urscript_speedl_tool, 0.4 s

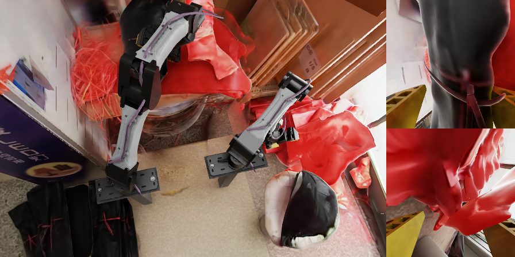R 432 1131 397, 79 61 -7, 62 -78 5, 93. L -135 735 595, -65 72 25, 74 67 1, 94. Camera 1313, 0 93 38, 100 0 0

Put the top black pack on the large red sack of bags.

speedl(in_tool([0.007, 0.048, -0.151, 0.01, 0.00, 0.02]), a=5) # right
rq_move(1) # right
speedl(in_tool([-0.039, -0.016, -0.132, -0.04, 0.32, -0.19]), a=5) # left
rq_move(1) # left
